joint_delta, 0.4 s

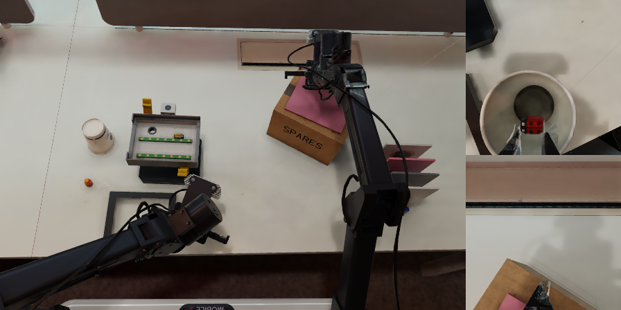R joints 5 131 132 -50 3 2, 595 -273 162, 64 -1 -77, 0 -100 1, 0. L joints -59 90 68 -44 -17 -31, 240 13 95, 42 -20 -88, -41 -91 1, 17. Camera 8 -11 957, 41 -6 -91, -2 -100 6

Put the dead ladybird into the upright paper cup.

R501497496507496504500 L500504500501492502493
